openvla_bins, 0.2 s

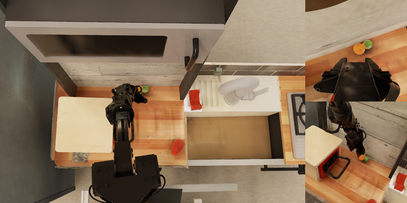R -62 -19 821, 6 -10 99, 95 32 -3, 35. Camera 997, 5 -21 -98

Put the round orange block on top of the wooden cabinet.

127 128 128 128 128 128 177
